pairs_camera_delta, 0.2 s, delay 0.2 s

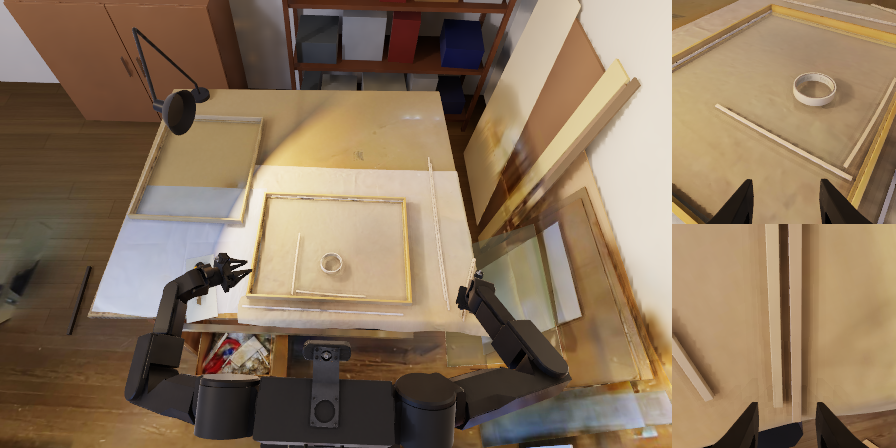R 453 294 1343, 1 54 84, 93 30 -20, 29. L -293 141 1261, 80 -23 55, 52 72 -46, 33. Camera 1330, 1 -53 -85

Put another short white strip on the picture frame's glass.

R: position x=-7 y=+1 z=+12 rotation rx=+0.7 ry=-1.1 rz=-0.3 grip=+1 | L: position x=+0 y=+0 z=+0 rotation rx=+0.0 ry=+0.1 rz=+0.0 grip=+2
